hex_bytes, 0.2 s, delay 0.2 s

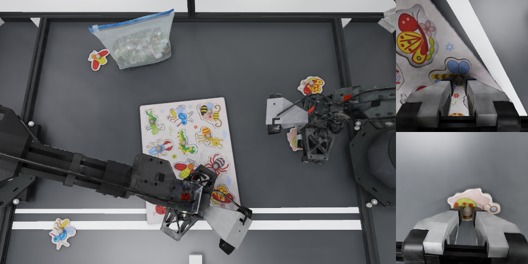R 245 689 190, -2 100 -2, 11 2 99, 11. L -24 685 36, -3 100 1, -53 -1 -85, 11. Camera 704, -1 96 29, 100 1 0

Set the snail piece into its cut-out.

800800800800800800FFF80C8007CE80D8007FE8BA
